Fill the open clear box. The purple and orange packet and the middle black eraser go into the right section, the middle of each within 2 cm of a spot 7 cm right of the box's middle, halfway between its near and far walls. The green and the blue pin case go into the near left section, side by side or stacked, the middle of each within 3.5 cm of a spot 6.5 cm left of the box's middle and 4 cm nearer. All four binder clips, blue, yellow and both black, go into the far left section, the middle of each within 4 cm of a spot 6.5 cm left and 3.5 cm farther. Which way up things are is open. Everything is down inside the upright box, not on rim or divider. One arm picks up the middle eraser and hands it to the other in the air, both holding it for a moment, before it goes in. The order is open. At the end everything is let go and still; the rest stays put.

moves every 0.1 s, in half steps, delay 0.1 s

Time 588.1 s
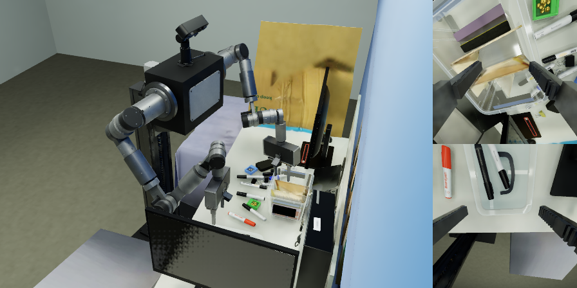C534 R499776540501600499466500406091e455749529 L569779601511599498432509572061e548738660 E500543

L467498492505558497500e492502498
L468498494505556497500e493502500
L471498495505556497500e493502500
L471500495503552498500e493502500
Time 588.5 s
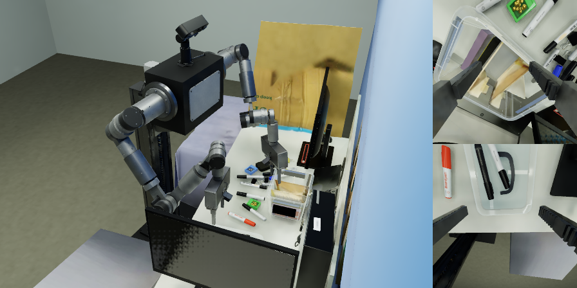C534 R499776540501600499466500406091e455749529 L562779599513599497471507595061e547739660 E500543

L471500495503548498500e493502500
L474500495505546497500e493502497
L475498497505542497500e494500499
L477498498503538498500e494502499
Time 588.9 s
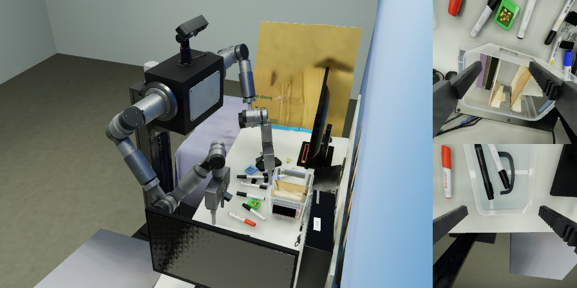C534 R499776540501600499466500406091e455749529 L555779598514599496507503600061e545740660 E500543

L480500498502534499500e496502500
L483500499502530499500e496502500
L486500500503524498500e496500498
L487500498503518498500e496498498
